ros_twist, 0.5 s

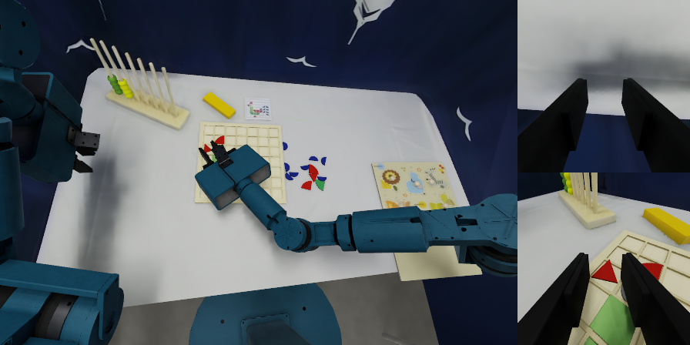R 537 151 25, 79 46 -41, 50 -87 0, 26. L 488 385 109, 0 0 -100, -100 1 0, 29. Camera 255 131 583, 35 -16 -92, -12 -99 12

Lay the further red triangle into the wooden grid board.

right_twist: {linear: {x: -0.005, y: 0.003, z: 0.024}, angular: {x: 0.00, y: 0.00, z: 0.00}}
right_gripper: {position: 0.027}
left_twist: {linear: {x: 0.000, y: 0.000, z: 0.000}, angular: {x: 0.00, y: 0.00, z: 0.00}}
left_gripper: {position: 0.029}
